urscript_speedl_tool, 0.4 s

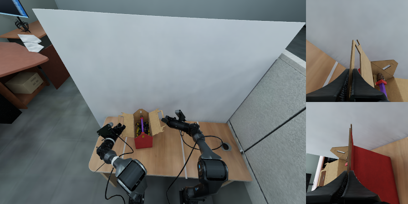R 92 704 503, -72 38 58, 51 86 7, 2. L -207 717 463, 12 32 94, 75 -65 12, 6. Camera 924, 2 72 69, 100 -3 0

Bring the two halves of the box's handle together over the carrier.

speedl(in_tool([-0.036, -0.107, 0.038, -0.39, 0.02, -0.38]), a=5) # right
rq_move(255) # right
speedl(in_tool([0.002, -0.002, -0.001, 0.01, 0.01, -0.01]), a=5) # left
rq_move(253) # left
